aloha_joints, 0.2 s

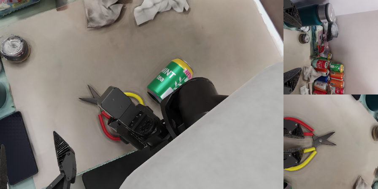R joints -12 -21 61 -114 -66 49 -62, 272 66 18, 45 25 -86, 48 -88 0, 20. L joints 73 6 7 -149 9 -2 -6, 267 227 238, 95 -14 -28, -14 -99 2, 92. Camera 157 49 884, 15 -6 -99, -38 -92 0
[1.274, 0.102, 0.128, -2.600, 0.153, -0.032, -0.108, 1.00, -0.217, -0.363, 1.072, -1.990, -1.159, 0.854, -1.081, 0.21]

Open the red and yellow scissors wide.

[1.274, 0.102, 0.128, -2.600, 0.153, -0.032, -0.108, 1.00, -0.217, -0.353, 1.079, -1.979, -1.151, 0.848, -1.080, 0.37]
